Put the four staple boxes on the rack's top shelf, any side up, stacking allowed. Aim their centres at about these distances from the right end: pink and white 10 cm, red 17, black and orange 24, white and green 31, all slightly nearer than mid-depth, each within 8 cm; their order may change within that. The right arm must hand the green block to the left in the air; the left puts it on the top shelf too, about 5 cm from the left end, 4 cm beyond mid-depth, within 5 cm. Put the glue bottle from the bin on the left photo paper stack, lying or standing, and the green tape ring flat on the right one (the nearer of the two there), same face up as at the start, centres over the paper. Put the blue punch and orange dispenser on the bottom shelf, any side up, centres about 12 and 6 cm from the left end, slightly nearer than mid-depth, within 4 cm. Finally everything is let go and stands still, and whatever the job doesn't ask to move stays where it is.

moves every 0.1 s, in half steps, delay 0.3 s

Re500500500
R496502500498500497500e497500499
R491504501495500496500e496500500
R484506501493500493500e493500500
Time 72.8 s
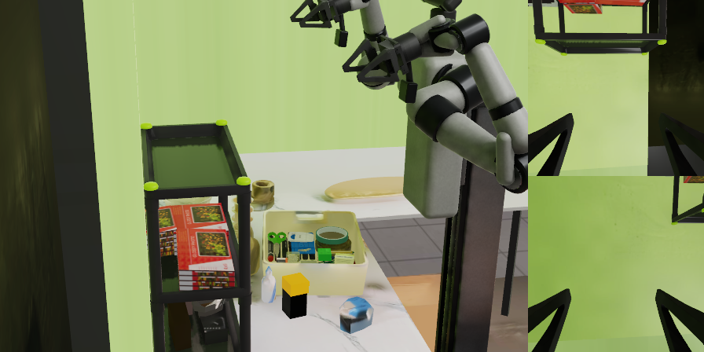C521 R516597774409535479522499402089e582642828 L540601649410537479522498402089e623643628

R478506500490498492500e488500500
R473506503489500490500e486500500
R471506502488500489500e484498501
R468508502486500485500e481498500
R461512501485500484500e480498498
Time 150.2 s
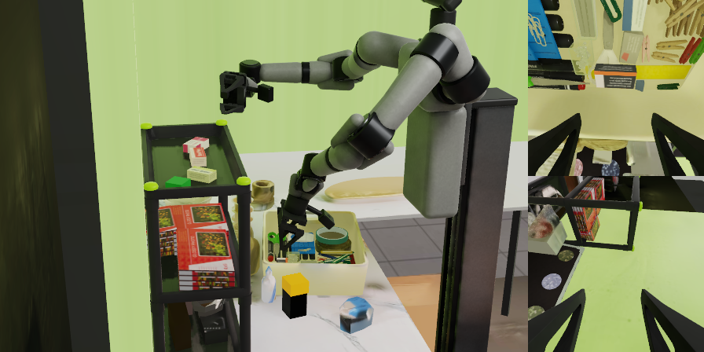C521 R469648765474511404502401488058e556640823 L508734730469595503501503400073e553636660

L501508497
L501506497
L501506497
L501506497
L502504499
hold
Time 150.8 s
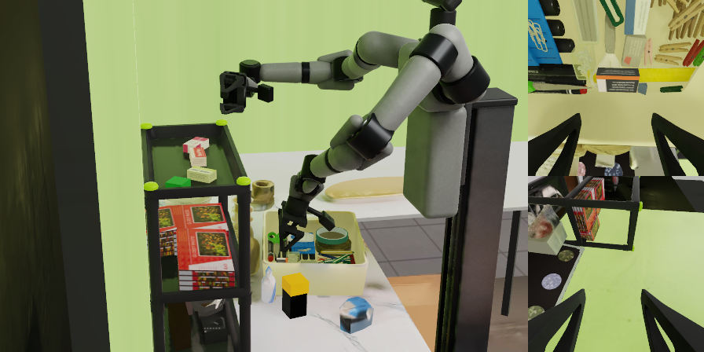C521 R469648765474511404502401488058e556640823 L508735731470595503500503400073e553637661

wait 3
L499522498
L499540498498502501500
L503546501
L503526505
L498516508
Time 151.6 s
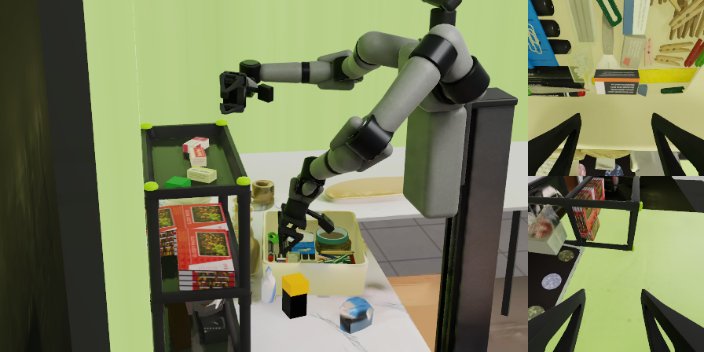C521 R469648765474511404502401488058e556640823 L508738730469595502499502400073e553638662

L496518505
L497520502
L498516504
L496512505
L497512502
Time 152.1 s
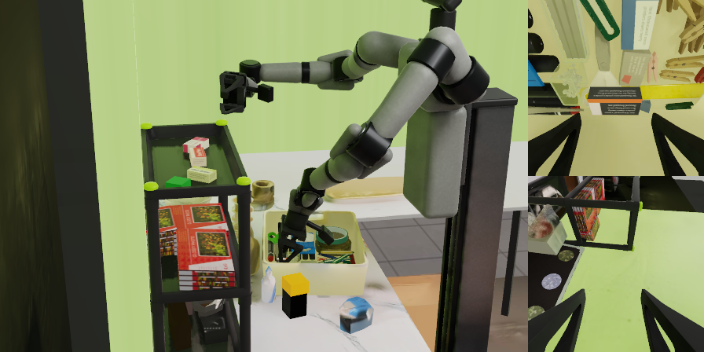C521 R469648765474511404502401488058e556640823 L508746730469595502498501400073e553643665

L497510502
L497510502
L498510501
L500506500502500499470
L500504500502500499470
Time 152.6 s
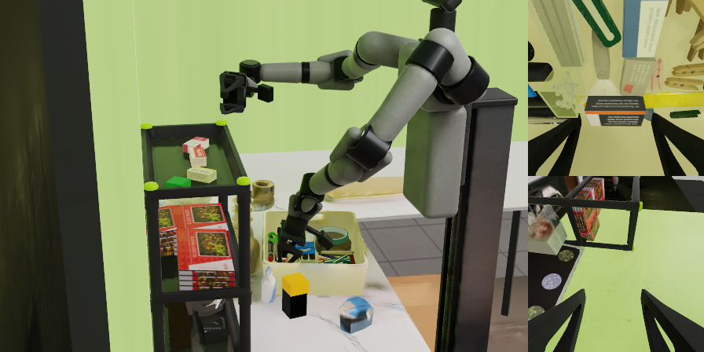C521 R469648765474511404502401488058e556640823 L507749731469595502498501400073e553645666

L501502497500500500481
L501502497500500500489
L498502497500500500489
L499500498500500500489
hold
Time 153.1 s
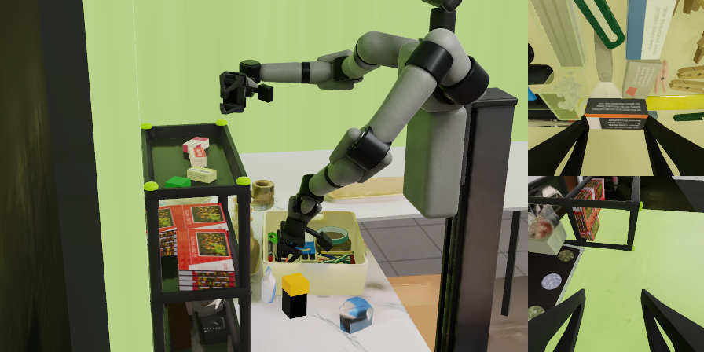C521 R469648765474511404502401488058e556640823 L507750731469595503497502400055e553645666

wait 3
L501480494
L502458492
L502422480502494499490
L500402462499486498490
L491394444497478499490
L479390437497474499490e524442433
L474390433497470499490e529446434
L479396430498470497490
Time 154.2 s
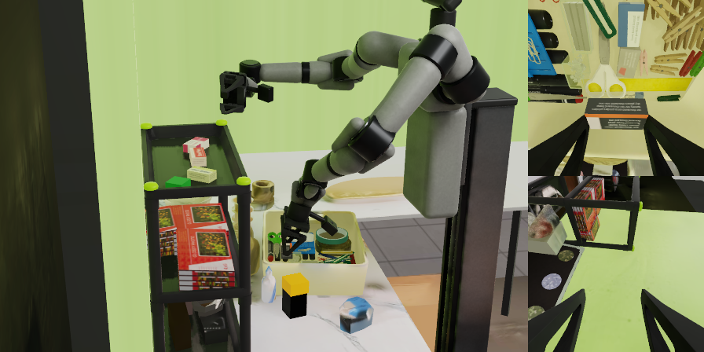C521 R469648765474511404502401488058e556640823 L510738729472596504499504400055e554638660

L484398430498468497490
L478394431497468499490
L475390435497468502490
L481394434498466501490e538454459
L484394434497466499490e540458463
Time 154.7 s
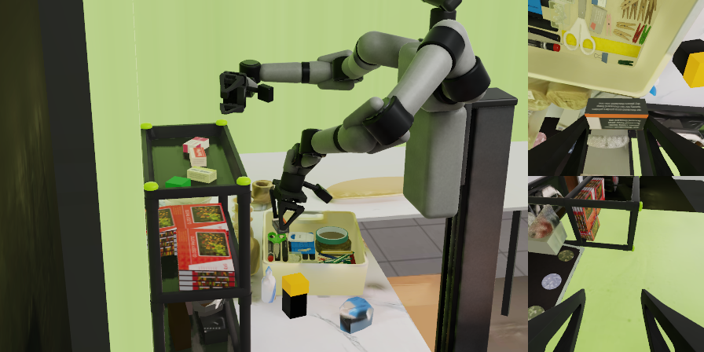C521 R469648765474511404502401488058e556640823 L505711713474597495526502404055e560623645

L486398433497466499490
L493400433497468499490
L490392435498468501490
L489388434498466501490
L494392438498466501490
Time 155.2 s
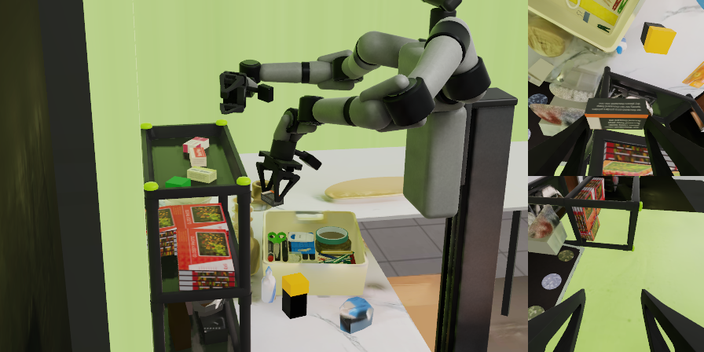C521 R469648765474511404502401488058e556640823 L500686697478597487553501415055e568610637

L496394438498468501490
L496394438499468503490
L497394436499466503490
L496394434499466503490
L491396430499464503490
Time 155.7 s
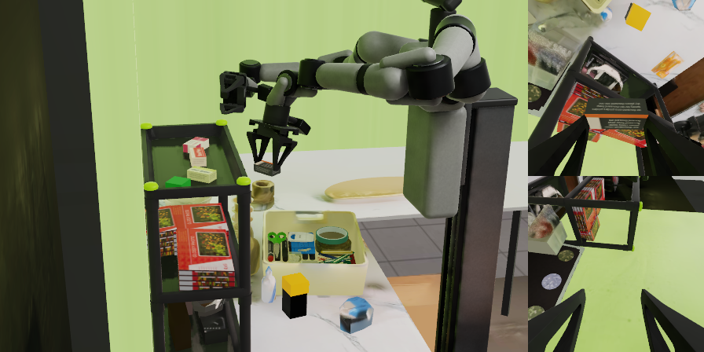C521 R469648765474511404502401488058e556640823 L497661681482596481575501433055e577597633

L488400425499462503490e525448513
L477414422500462504490e510456520
L463420419499460506490
L456452431500466504490
L454478451502474503490
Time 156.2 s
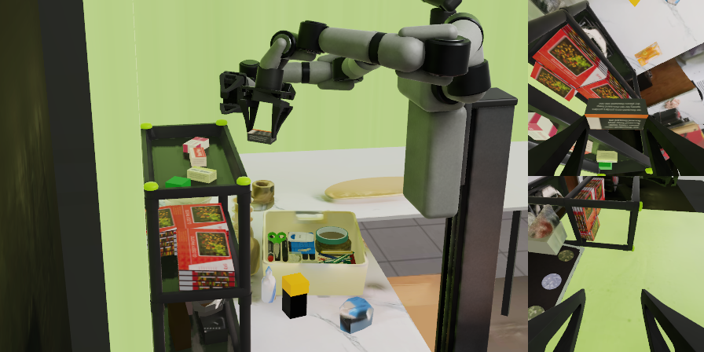C521 R469648765474511404502401488058e556640823 L494636663486596476591503459055e583587634

L453490456501476502490e465492527
L470494472500484500490e477482527
L469496474499486503490
L453492475502484506490
L444500457502476506490
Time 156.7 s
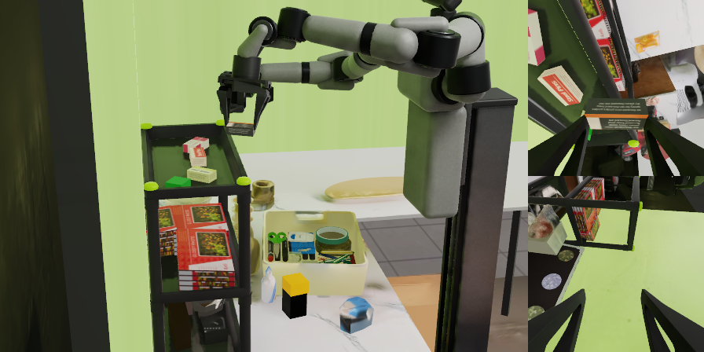C521 R469648765474511404502401488058e556640823 L484629644491596473599505486055e578585638

L467508471502484503490e471496528
L470522483501488502490e470496531
L463518483499488503490
L459512484500488504490
L471516488502490503490
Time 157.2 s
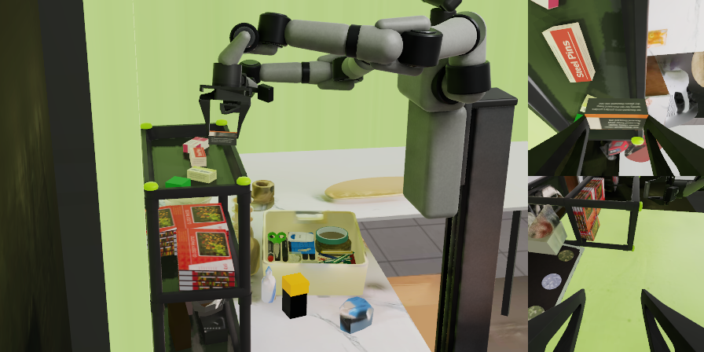C521 R469648765474511404502401488058e556640823 L475631635493596472600507502055e571585643

L482526495
L487522501e487498520
L489516505e490492521
L493512507
L490502511
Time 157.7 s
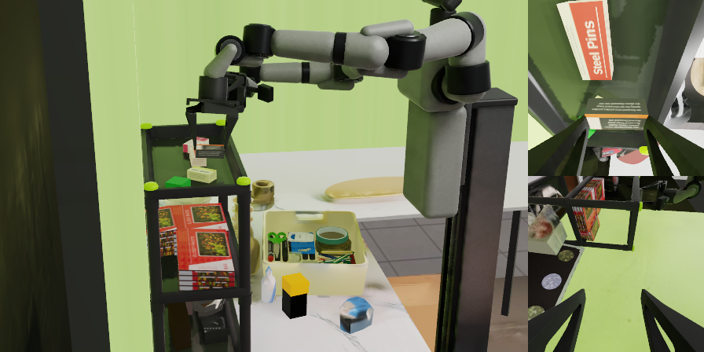C521 R469648765474511404502401488058e556640823 L469636630494596472599509510055e564588647

L493506507
L493508504
L493510504e494494516
L494512506e492494517
L495504508500500500515
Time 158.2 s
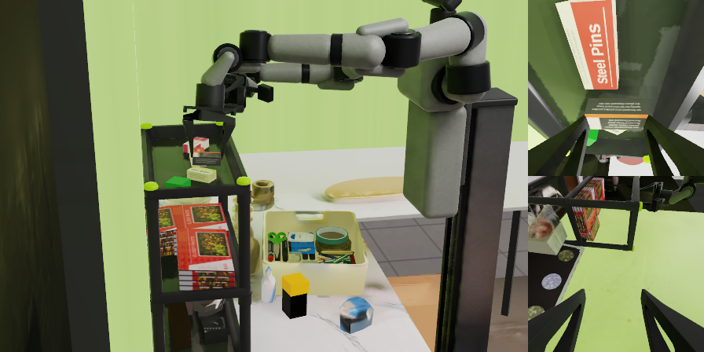C521 R469648765474511404502401488058e556640823 L468639630494596472599510510055e563587649

L493492511501500502515
L495494508501500502513
L497494507
L497492507
L497492507
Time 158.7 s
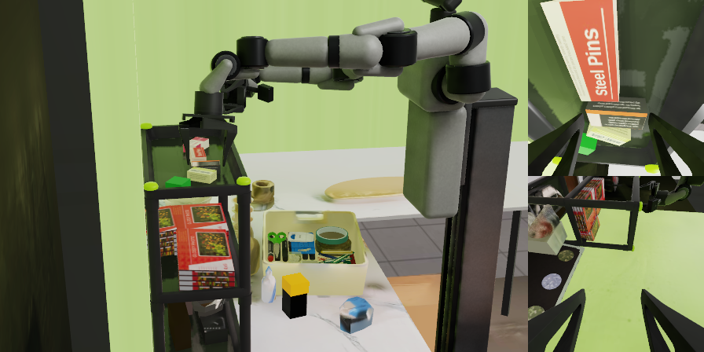C521 R469648765474511404502401488058e556640823 L467642630495596472599509511068e562587651

L497494507
L499498506
hold
hold
hold
